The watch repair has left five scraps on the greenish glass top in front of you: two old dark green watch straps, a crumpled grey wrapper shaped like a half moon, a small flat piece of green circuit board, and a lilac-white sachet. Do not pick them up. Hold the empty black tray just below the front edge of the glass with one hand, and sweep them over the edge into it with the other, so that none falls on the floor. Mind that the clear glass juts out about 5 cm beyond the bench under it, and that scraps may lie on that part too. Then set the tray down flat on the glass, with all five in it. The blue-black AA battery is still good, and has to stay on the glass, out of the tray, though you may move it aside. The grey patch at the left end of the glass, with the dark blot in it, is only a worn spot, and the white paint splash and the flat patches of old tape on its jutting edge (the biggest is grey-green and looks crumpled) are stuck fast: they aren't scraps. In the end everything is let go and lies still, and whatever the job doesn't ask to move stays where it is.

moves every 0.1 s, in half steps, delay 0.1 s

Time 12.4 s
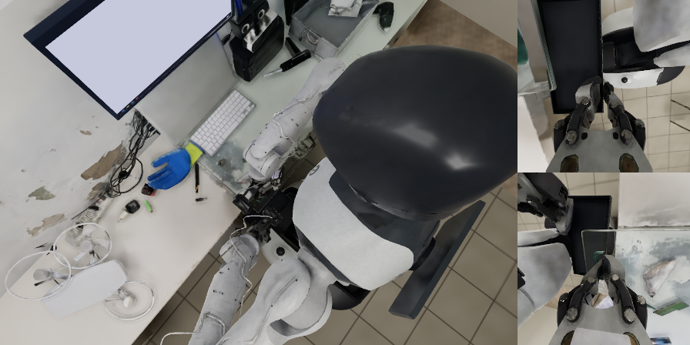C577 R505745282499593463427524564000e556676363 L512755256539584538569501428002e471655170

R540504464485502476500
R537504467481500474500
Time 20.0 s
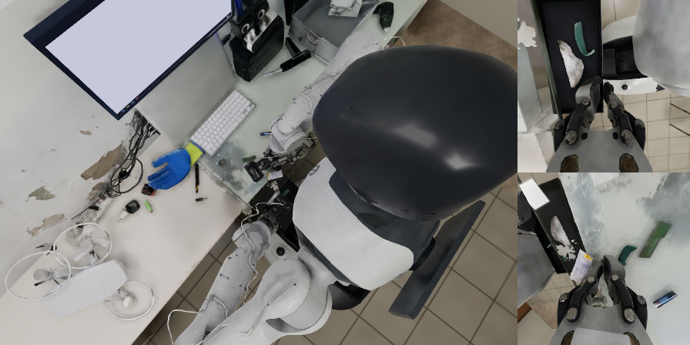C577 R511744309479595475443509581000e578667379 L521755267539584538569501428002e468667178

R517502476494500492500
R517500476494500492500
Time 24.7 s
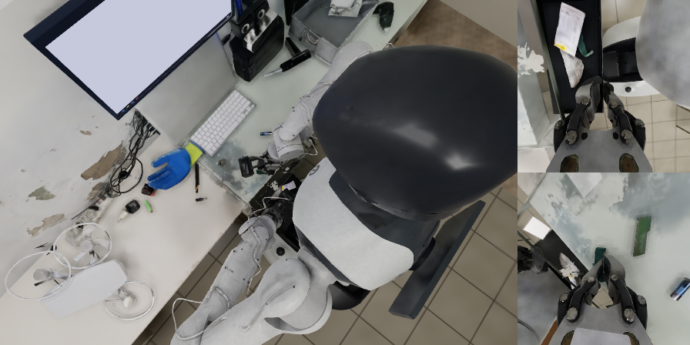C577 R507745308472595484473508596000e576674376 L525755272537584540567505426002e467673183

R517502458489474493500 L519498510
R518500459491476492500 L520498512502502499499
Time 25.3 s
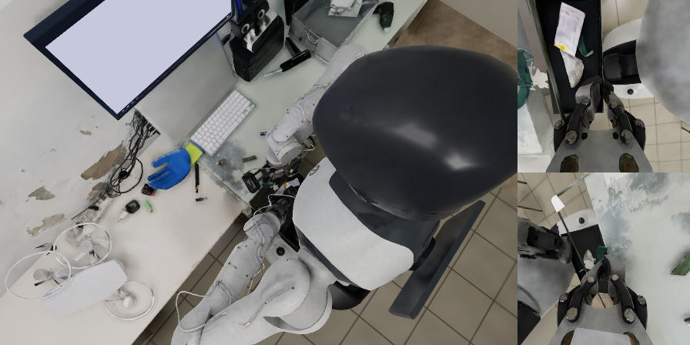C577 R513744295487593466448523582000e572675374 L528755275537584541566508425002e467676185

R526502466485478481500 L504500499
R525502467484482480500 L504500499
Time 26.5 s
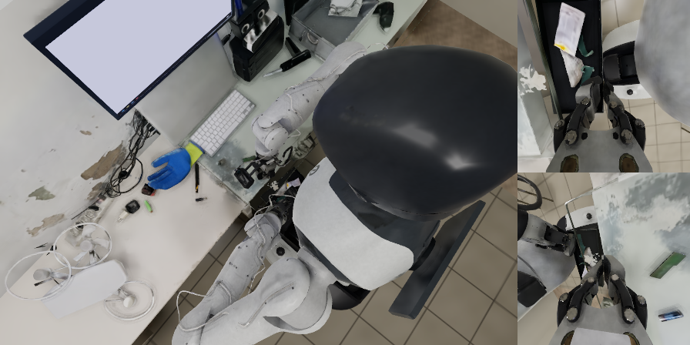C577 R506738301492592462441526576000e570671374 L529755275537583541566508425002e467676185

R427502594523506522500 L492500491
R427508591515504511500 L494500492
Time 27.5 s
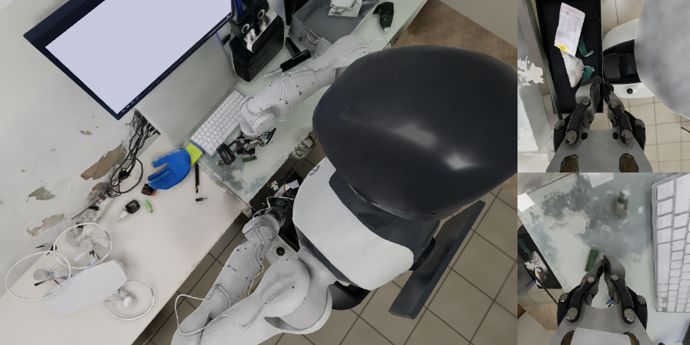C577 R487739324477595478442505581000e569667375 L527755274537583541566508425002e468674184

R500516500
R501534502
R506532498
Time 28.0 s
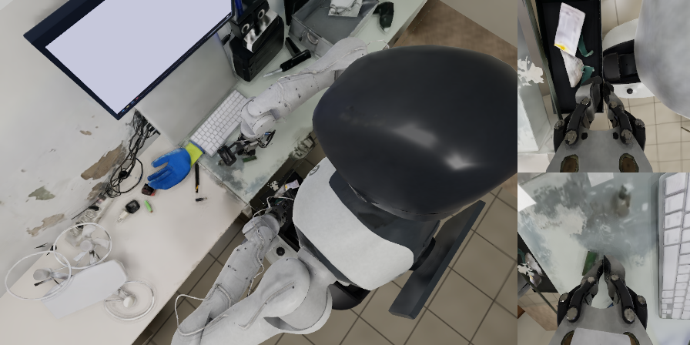C577 R487744324477595478442505581000e569669374 L527755273537583541566508425002e468674184

R518506478
R523502471
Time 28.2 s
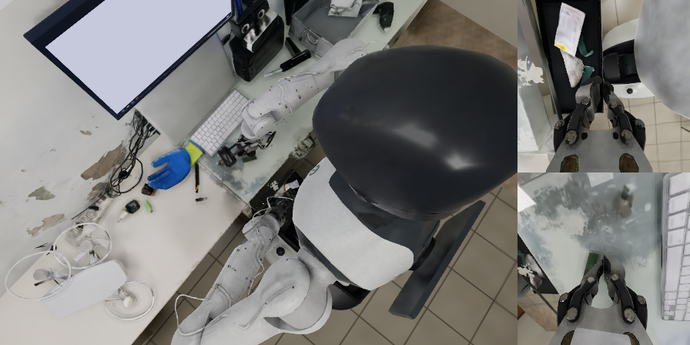C577 R487744323477595478442505582000e569669374 L527755273537583541566508425002e468674184

R524504473
R527502467
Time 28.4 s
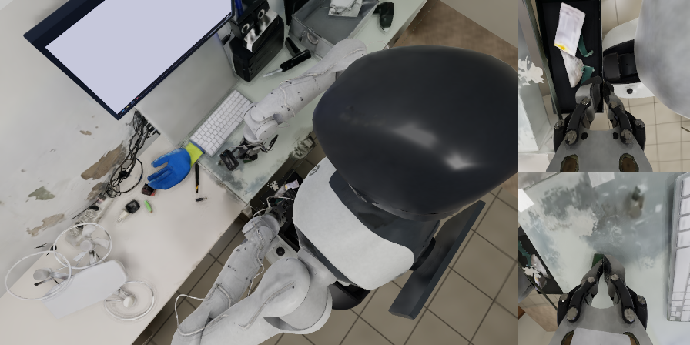C577 R489744320477595478442505581000e569669374 L527755273537583541566508425002e468674184

R534504459499498498500
R541502449499496498500
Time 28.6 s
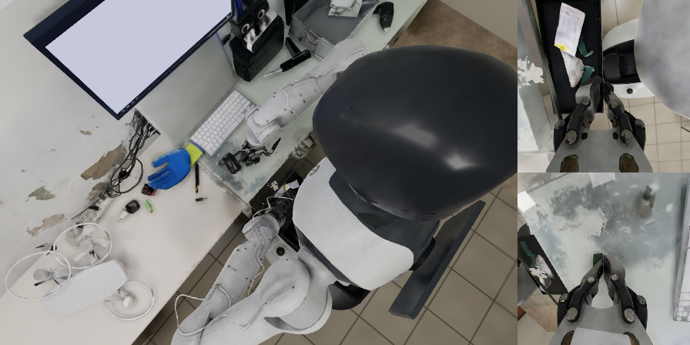C577 R492744316477595478442505581000e569670374 L527755273537583541566508425002e468674184

R545504445500494500500
R549502439496492495500e505524493
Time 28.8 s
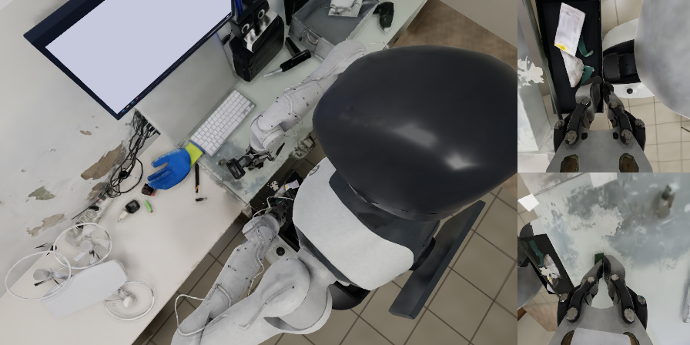C577 R495744311477595477441505581000e569671374 L527755273537583541566508425002e468674184

R552502437492494491500e501526492
R549502437487496487500
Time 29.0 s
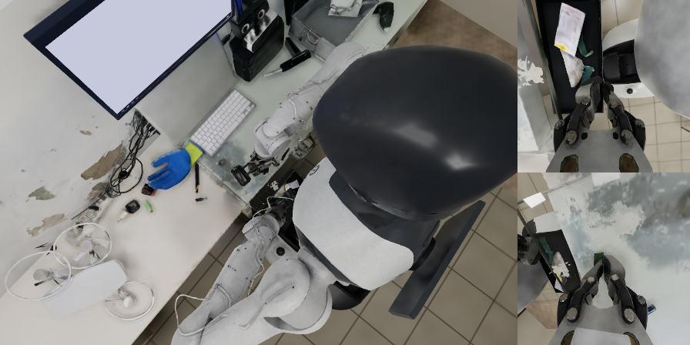C577 R500744306480595476440507579000e570673374 L527755273537583541566508425002e468674184

R549500437483494483500
R541500446485494481500
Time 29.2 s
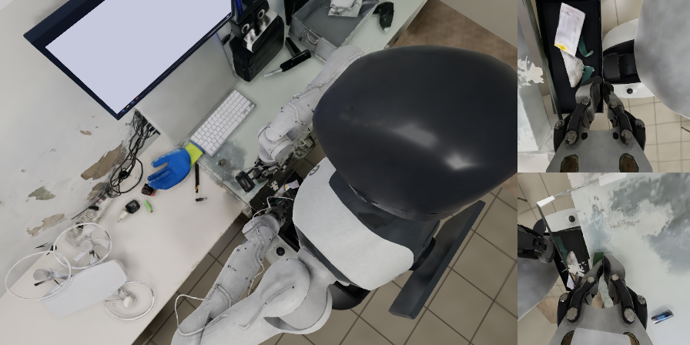C577 R506745299485594471439514578000e569675373 L527755273537583541566508425002e468674184

R536498452486494483500
R534500456485496481500
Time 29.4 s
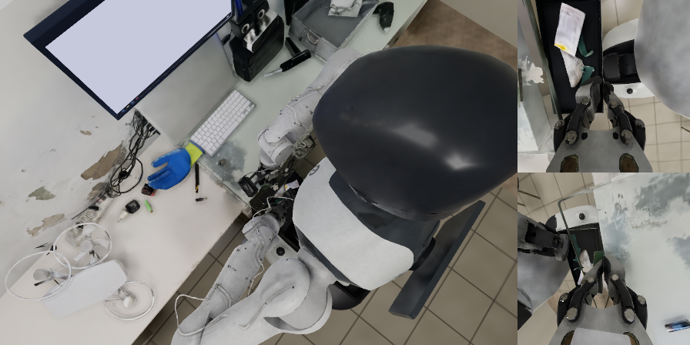C577 R510744294492593465438523575000e569676371 L527755273537583541566508425002e468674184

R534500456482496478500
R535500458474496475500
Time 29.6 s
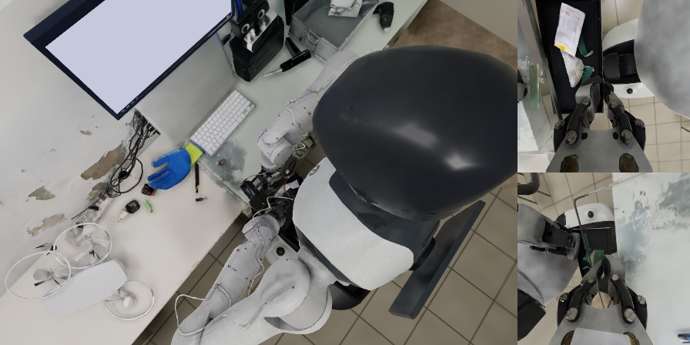C577 R513744289499592460439531573000e568678370 L527755273537583541566508425002e468674184

R534500459470498473500
R515490480483502483500e496500498
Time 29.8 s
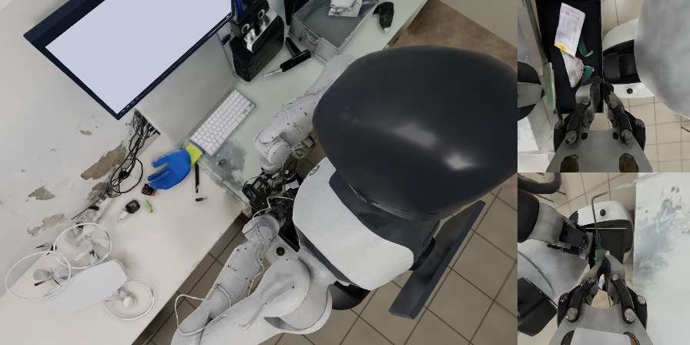C577 R517744285509587451441544568000e568680369 L527755273537583541566508425002e468674184

R497478500496502495500e489478506
R488464530
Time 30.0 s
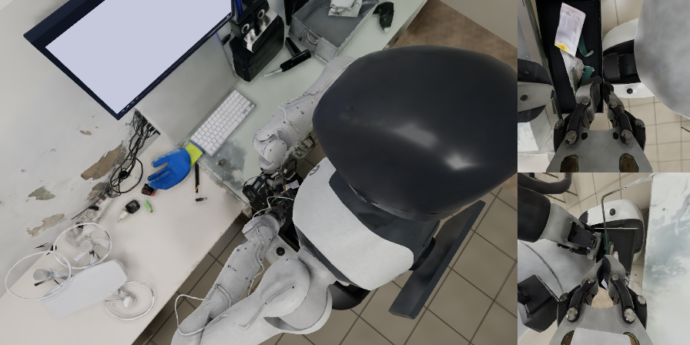C577 R518743283513584447444551566000e568680369 L527755273537583541566508425002e468674184

R491458549504500505500
R511464576509504508500
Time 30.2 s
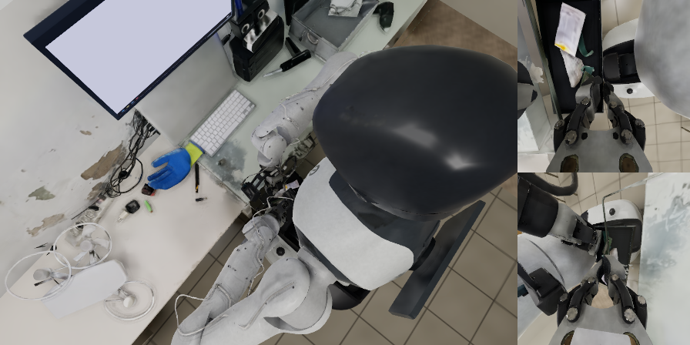C577 R518739286512584447444550566000e568677371 L527755273537583541566508425002e468674184

R535474590510506510500
R549480597510506510500
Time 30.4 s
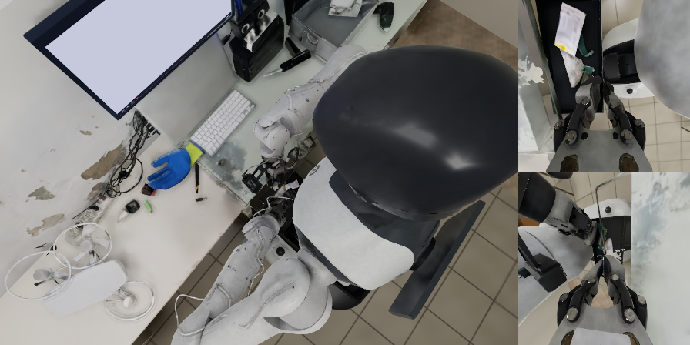C577 R520736294509586450443546568000e574674375 L527755273537583541566508425002e468674184

R547480596509504511500e598450541
R538484578508504509500e578454529
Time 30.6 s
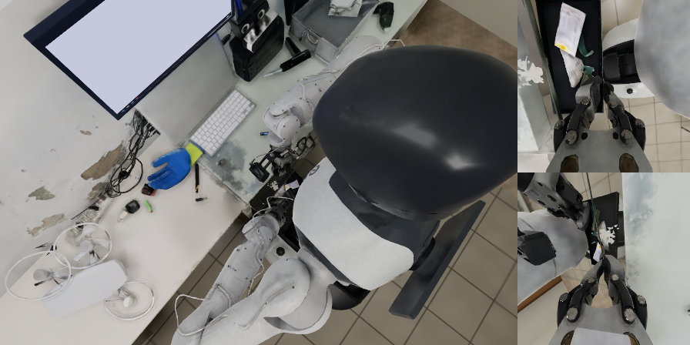C577 R524734304505588452443542571000e583670379 L527755273537583541566508425002e468674184

R531490560508504506500
R517494527
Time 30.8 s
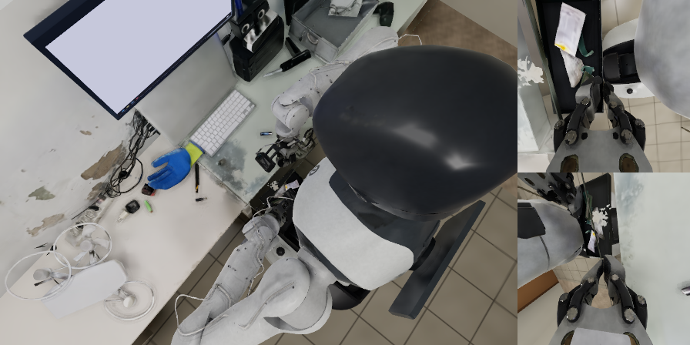C577 R528732311502589454443538572000e591666382 L527755273537583541566508425002e468674184

R505498509
hold
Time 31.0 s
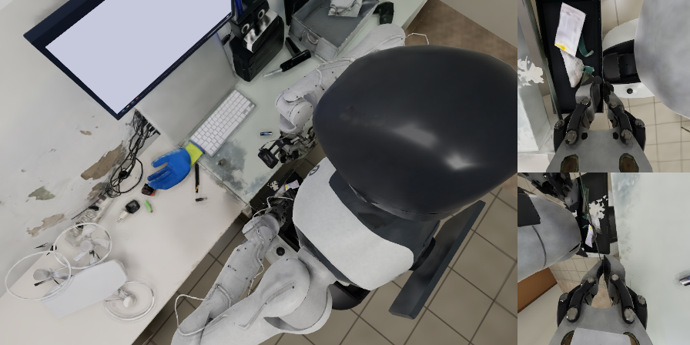C577 R529732313501590455443537573000e594665383 L527755273537583541566508425002e468674184

hold
R509496521503500500500 L485500481497500500499
R516494539505502503500 L472500463496498498499
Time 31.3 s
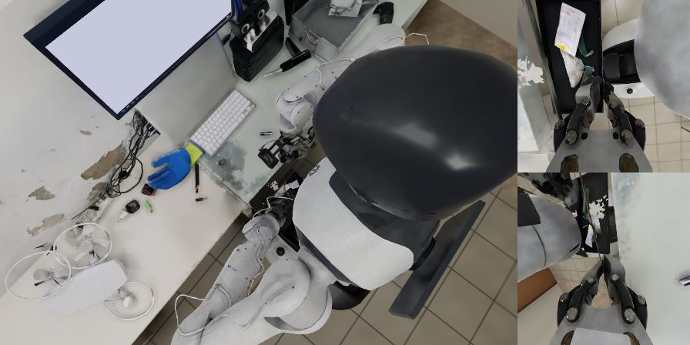C577 R529732314501590456442537573000e594664383 L527755273537584540565507425002e468673183

R525490562508504506500 L448500439496496498499
R532486577506504508500 L435498421496494495499
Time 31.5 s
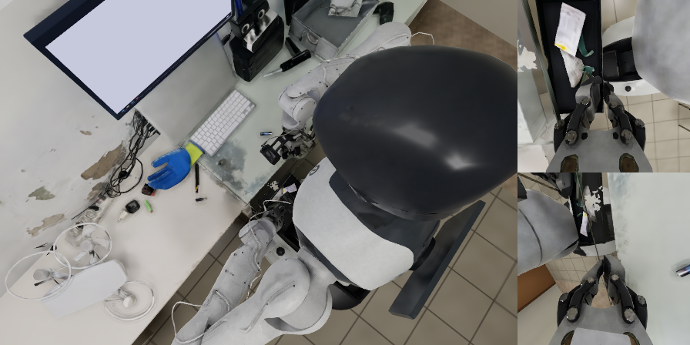C577 R531731318499591457442534574000e599663383 L524755268538584540566505425002e468668179

R533484587509506508500 L424502410495494497499
R531484588509506508500 L422504411494494499499
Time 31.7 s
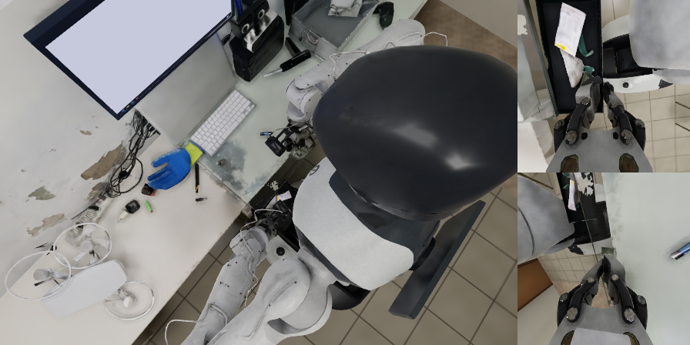C577 R535730326497591460442531575000e607661383 L518755260540583539567503426002e470660173

R533484584509504508500 L423506413494494499499
R533484587509506508500 L425504414494494499499
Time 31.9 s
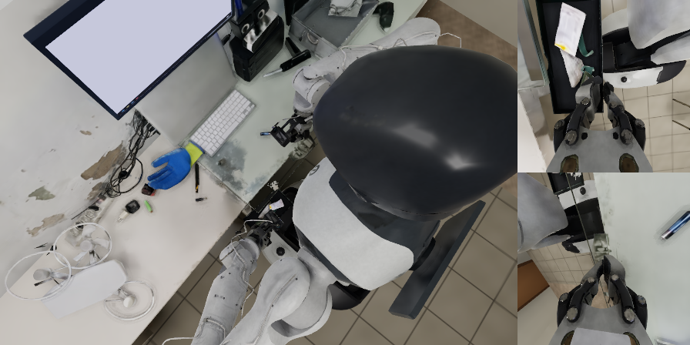C577 R538729335494592462442527577000e615659382 L511755251540583539568502427002e473651168

R527486571506506508500 L425504414
R520488556505506506500 L424504417
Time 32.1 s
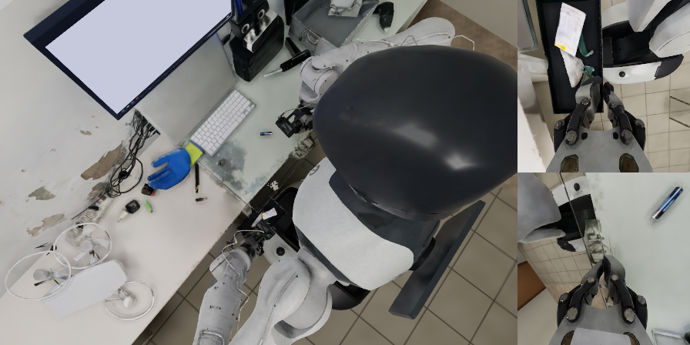C577 R541727343491593465443524578000e622657381 L504755243540583538569500427002e476644165

R510494531 L428500419
R500496513 L428498419
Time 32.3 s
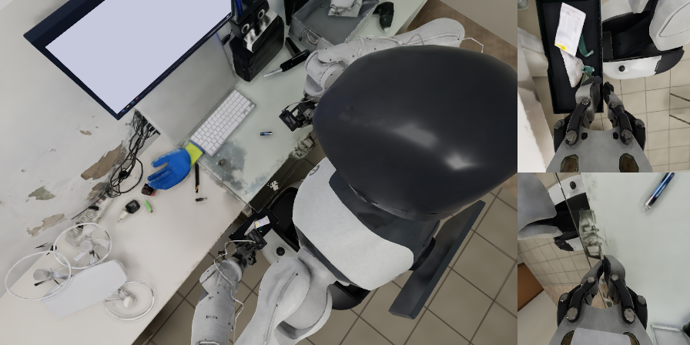C577 R543726347489593466443522579000e626656379 L497755235540583538569500428002e478639163

L450462445
L470430470
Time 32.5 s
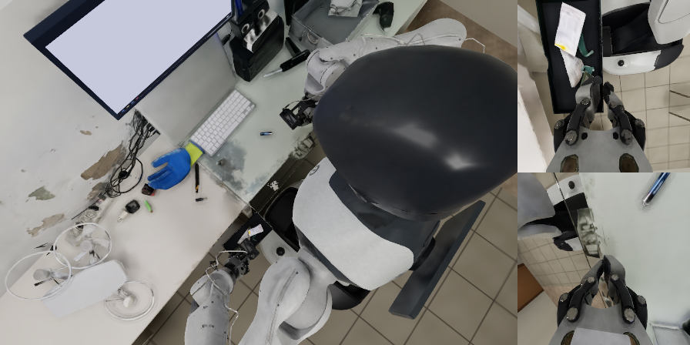C577 R543726348488594467444521580000e627656379 L491753227540584538569500428002e481634161

L492418512e526434500
L501424536e518448506
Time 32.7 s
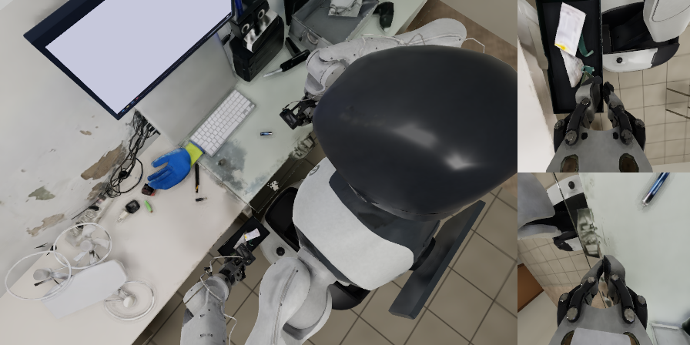C577 R543726348488594467444521580000e627656379 L489746226539584538570500428002e485628160

L519458570
L525488596
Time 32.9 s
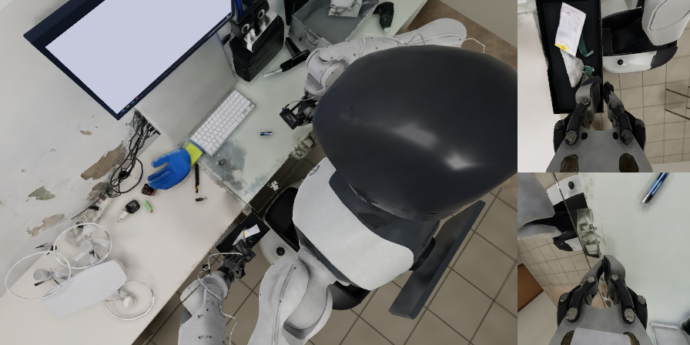C577 R543726348488594467444521580000e627656379 L489739230539584537570499429002e485625161

L531496617
Re498488501 L531496617
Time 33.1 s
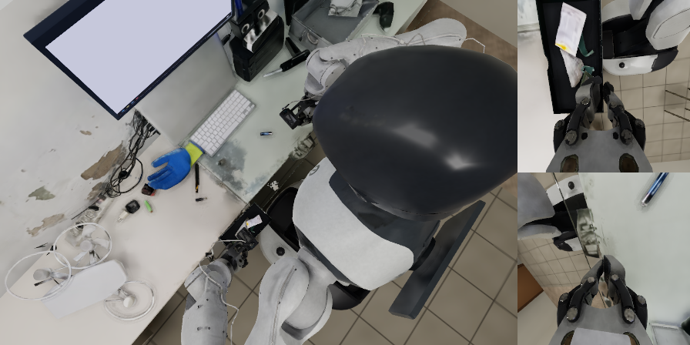C577 R543726348488594467444521580000e627656379 L492739240538585537571499429002e482630162

Re498488501 L531496617
L533496615
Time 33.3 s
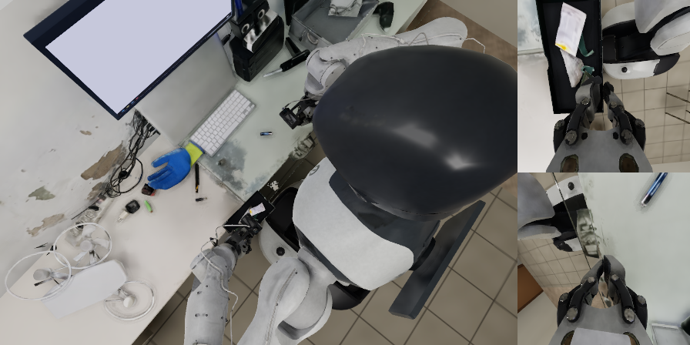C577 R543726348488594467444521580000e627655379 L495739250538585537570499429002e477639164

L531496617
L530496618
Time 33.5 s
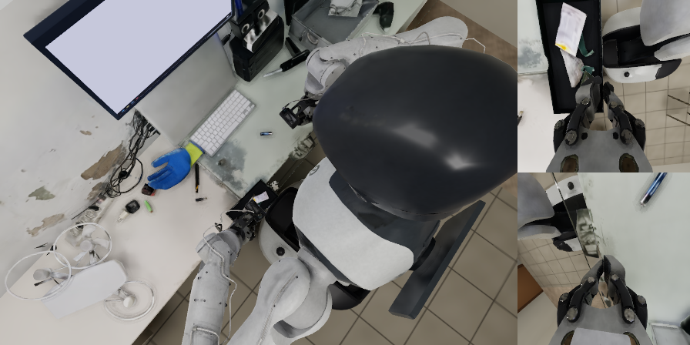C577 R543726348488594467444521580000e627655379 L498739261539585537570499429002e472649168

L527498618
L528498616
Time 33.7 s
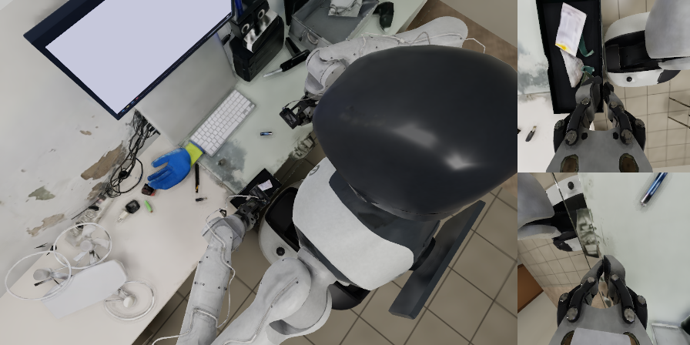C577 R543726348488594467444521580000e627655379 L501739273539585537570499428002e468660176

L521504586e491584567
L512510555e501560543
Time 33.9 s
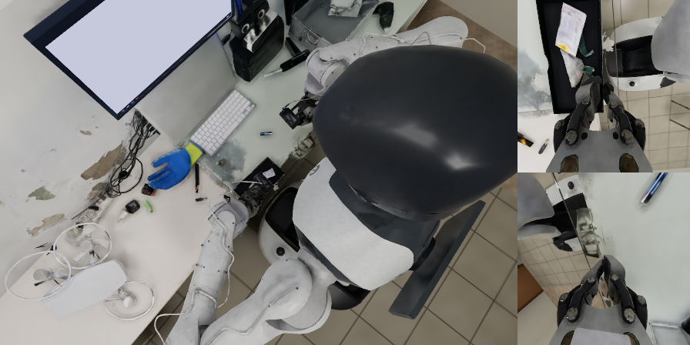C577 R543726348488594467444521580000e627654379 L504739283539584537570500428002e465669183

L505516525
L502514509
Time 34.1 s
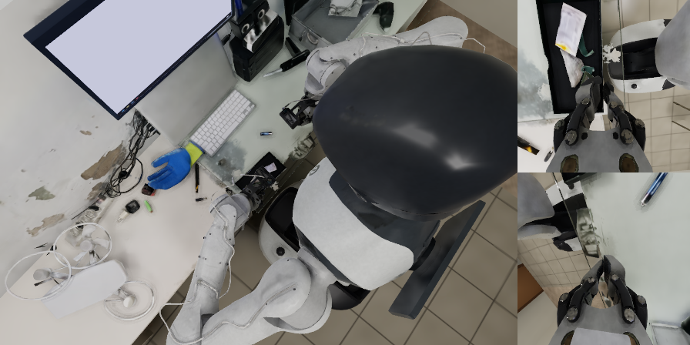C577 R543726348488594467444521580000e627654379 L505740287539584538569500428002e465674187

L500508503
hold
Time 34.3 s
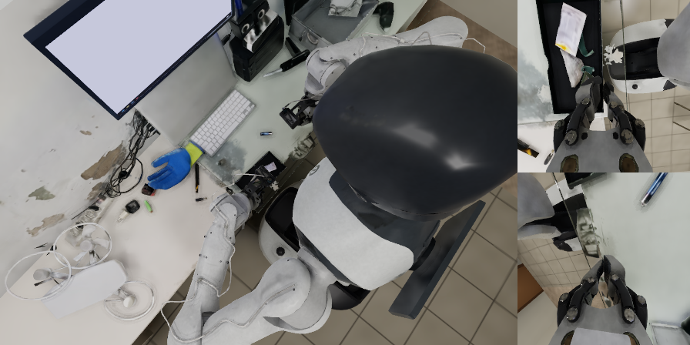C577 R543726348488594467444521580000e627654379 L505742288538584538569501428002e465675188

hold
hold
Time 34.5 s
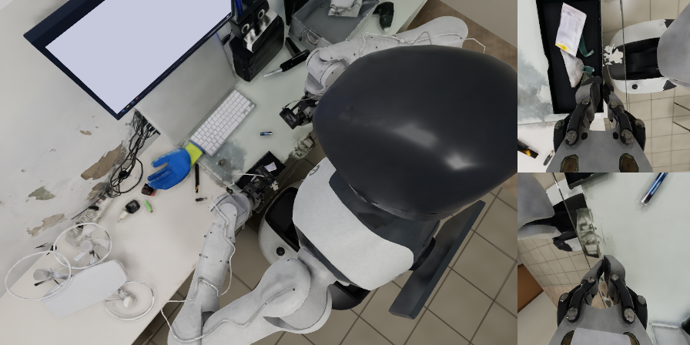C577 R543726348488594467444521580000e627654379 L505742288539584538569500428002e465675188

L501502502502500499521
L500500500502500499521
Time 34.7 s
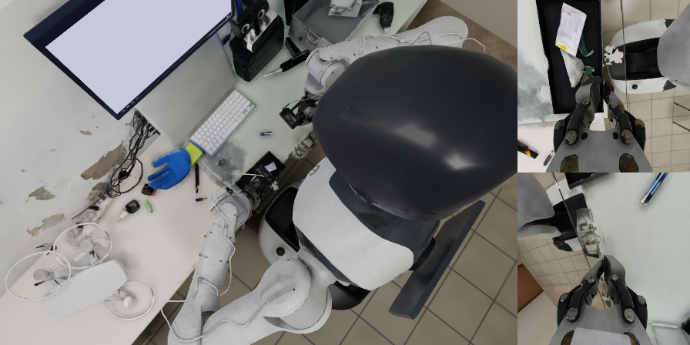C577 R543726348488594467444521580000e627654379 L505742288539584538570500428004e465675188

L499502498500500500515
hold
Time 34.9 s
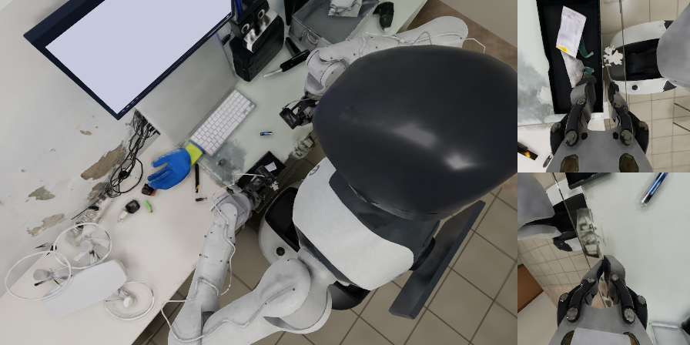C577 R543726348488594467444521580000e627654379 L505742288539584538569500428020e465675188

hold
hold
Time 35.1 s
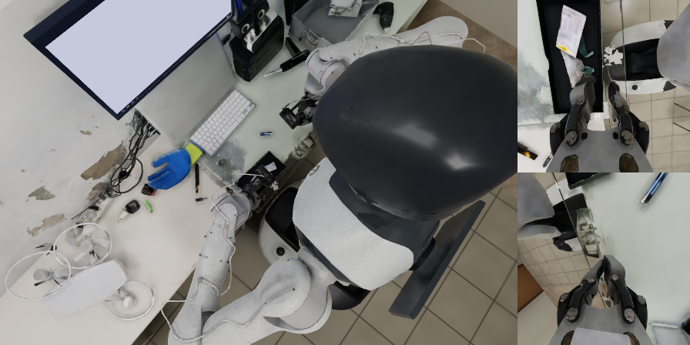C577 R543726348488594467444521580000e627654379 L505742288539584538569500428021e465675188

hold
L500482500
L500464500
L475430497
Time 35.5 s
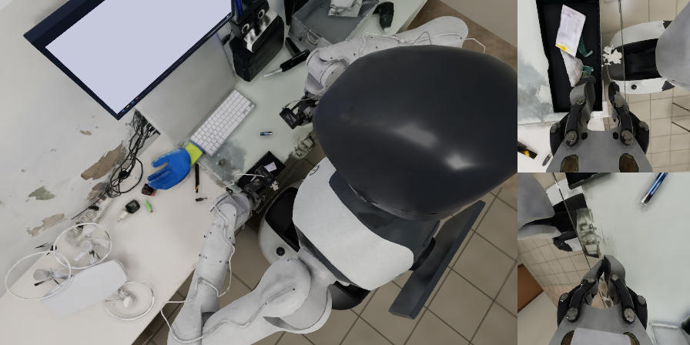C577 R543726348488594467444521580000e627654379 L505740287539584538570499428021e465674187

L448408493
L437416495
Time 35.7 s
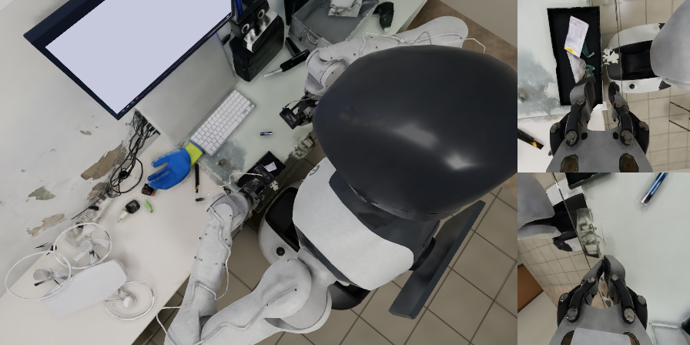C577 R543726348488594467444521580000e627654379 L503733286541583537569498428021e464670186

L442432496
L467464498
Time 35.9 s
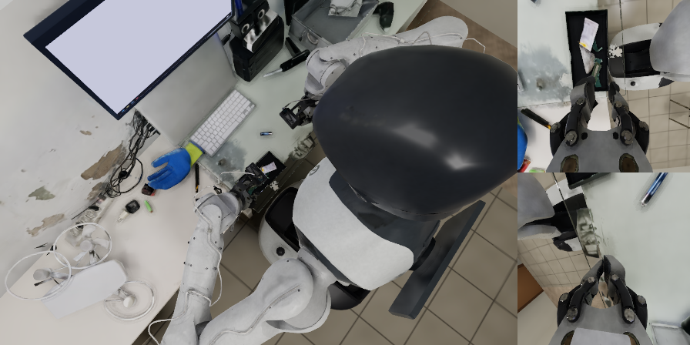C577 R543726348488594467444521580000e627654379 L497725286540583538569499428021e463665184

L483488504
hold
